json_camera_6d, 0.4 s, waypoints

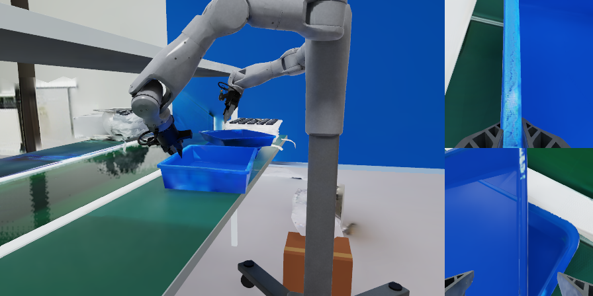R 24 -141 1653, -25 88 -40, -30 32 90, 52. L -140 32 1085, 24 66 71, 97 -17 -17, 9. Camera 269, -1 -99 -17
{"right": {"position": [0.024, -0.141, 1.653], "rotation": [-0.922, -0.343, -0.182, -0.298, 0.324, 0.898], "gripper": 0.052}, "left": {"position": [-0.140, 0.032, 1.085], "rotation": [-0.009, -0.727, 0.686, 0.970, -0.173, -0.171], "gripper": 0.009}}

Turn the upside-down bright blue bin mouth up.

{"right": {"position": [0.022, -0.141, 1.653], "rotation": [-0.921, -0.342, -0.184, -0.300, 0.325, 0.897], "gripper": 0.052}, "left": {"position": [-0.142, 0.031, 1.089], "rotation": [-0.003, -0.729, 0.685, 0.971, -0.165, -0.172], "gripper": 0.000}}
